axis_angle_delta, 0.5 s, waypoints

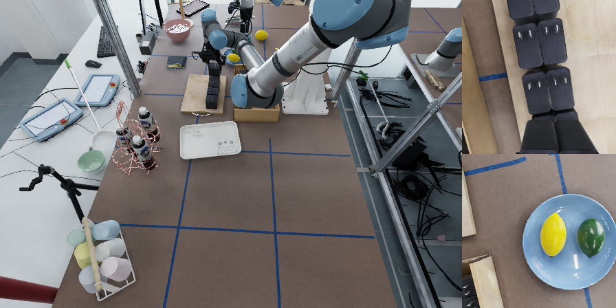R 345 -319 202, 1 1 -100, -26 -97 -1, 87. L 514 -89 141, -2 -11 -99, 98 -20 0, 65. Camera 373 1117 1008, 2 -57 -82, -100 -4 0

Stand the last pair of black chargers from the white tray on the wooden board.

right position: 0.0 0.0 0.0; gripper: 8.8
left position: 0.4 -7.1 -0.1; rotation: -0.02 0.02 1.00 10.4; gripper: 2.5
